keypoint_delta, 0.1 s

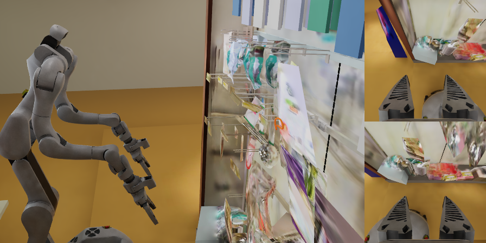R -138 1050 1505, 46 88 7, 16 0 -99, 119. L -207 1046 1967, 48 88 8, 16 0 -99, 118. Base. Camera 816, 0 34 94, 100 0 0

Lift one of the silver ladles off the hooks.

R500499502502497503502501503
